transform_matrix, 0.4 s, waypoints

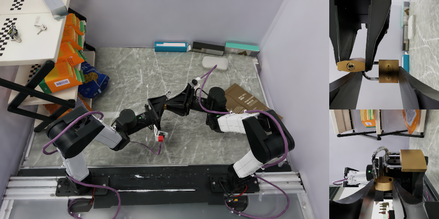R 271 -37 198, 31 95 -4, -2 -4 -100, 29. L 292 -22 170, 42 -91 4, 0 -5 -100, 57. Camera -202 26 943, 51 -5 -86, -3 -100 4
right matrix: 0.949 -0.025 0.314 0.271 -0.314 -0.036 0.949 -0.037 -0.012 -0.999 -0.042 0.198; gripper: 0.029
left matrix: -0.907 -0.003 0.422 0.292 -0.421 -0.047 -0.906 -0.022 0.022 -0.999 0.041 0.170; gripper: 0.057

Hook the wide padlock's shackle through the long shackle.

right matrix: 0.949 -0.025 0.314 0.271 -0.314 -0.036 0.949 -0.038 -0.012 -0.999 -0.042 0.198; gripper: 0.000
left matrix: -0.907 -0.008 0.422 0.291 -0.421 -0.045 -0.906 -0.022 0.027 -0.999 0.038 0.168; gripper: 0.074
